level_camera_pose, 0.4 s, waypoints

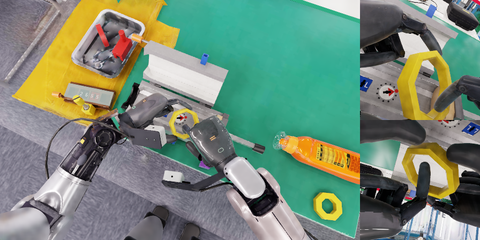R 22 605 127, -36 82 44, -30 -55 78, 23, tips 44 124 96, 49 122 144, 32 95 72, 10 104 72, -13 111 70. L 2 598 164, 84 48 -24, -42 29 -86, 73, tips 47 -104 136, 49 -162 153, 18 -97 70, -3 -104 71, -18 -108 68. Camera 759, 0 96 28, 100 0 0
R505651282464582544470445578023t500500500i500500500m500500500r500500500l500500500 L500650291584548476458529414073t500500500i500500500m500500500r500500500l500500500

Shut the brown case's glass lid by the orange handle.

R524645276473587542478452585048t501498514i502507503 L491648296578558478457526414067t500501500
